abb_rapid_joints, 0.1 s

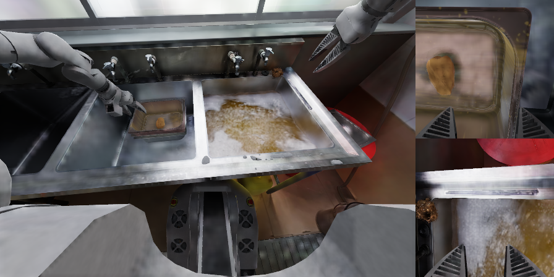R joints 103 -1 147 -92 -96 -38 -39, 565 -402 193, 32 3 -95, -94 -9 -32, 49. L joints -64 65 141 -81 54 -41 -14, 581 439 -87, 34 -4 -94, -11 99 -8, 79. Base. Head 0 57. Camera 44 25 449, 55 0 -84, 0 -100 0
T_ROB_R: MoveAbsJ [103.4,-1.2,146.9,-92.3,-96.2,-37.7,-39.1], vmax, fine, tool0;
T_ROB_R: g_MoveTo 48.7;
T_ROB_L: MoveAbsJ [-63.9,64.8,141.2,-81.1,53.9,-41.2,-14.2], vmax, fine, tool0;
T_ROB_L: g_MoveTo 78.6;
Set_base [0.0,0.0,0.0];
Set_head [0.0,57.3];

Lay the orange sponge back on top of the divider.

T_ROB_R: g_MoveTo 49.7;
T_ROB_L: MoveAbsJ [-58.2,59.3,138.6,-83.2,45.5,-36.1,-18.8], vmax, fine, tool0;
T_ROB_L: g_MoveTo 80.0;
Set_head [0.0,57.2];
